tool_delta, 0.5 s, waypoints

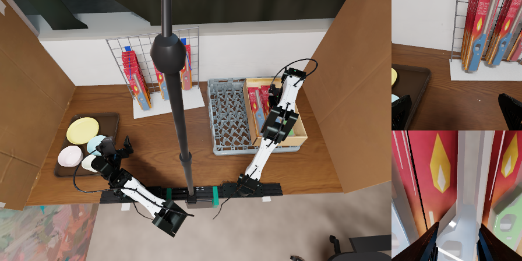R 408 808 575, 0 100 -1, 100 0 0, 36. L -372 776 393, -10 13 99, 99 -12 11, 91. Camera 976, -1 87 49, 100 1 0

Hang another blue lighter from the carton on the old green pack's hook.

R508499431491522500464 L500500500500500500500
